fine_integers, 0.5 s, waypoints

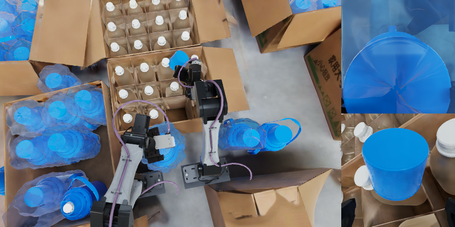R 536 -161 405, 80 12 -59, -23 -84 -49, 89. L 141 32 529, -11 -39 -91, -99 -1 12, 86. Camera 83 -5 1397, 22 -4 -97, -18 -98 0
53636,-16100,40531,-24495,6213,-11770,8941,14137,3197,52873,19865,-19139,2847,8628

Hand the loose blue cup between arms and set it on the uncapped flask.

55117,-16679,41740,-24243,6271,-12819,8960,12811,1770,47172,18278,-19916,4337,4484
